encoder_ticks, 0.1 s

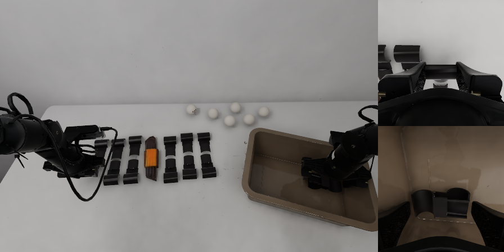R joints -2 103 -43 -19 27 32, 297 -340 36, 14 -15 -98, 31 95 -11, 94. L joints 9 103 -47 -6 29 7, 315 328 53, 18 2 -98, -7 100 0, 42. Camera 17 31 586, 66 1 -75, 0 -100 -2
2029,3220,1557,1831,2351,2415,94,2147,3225,1512,1981,2376,2126,42

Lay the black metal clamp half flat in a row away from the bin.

2028,3222,1560,1829,2350,2413,93,2143,3254,1534,1974,2354,2135,38
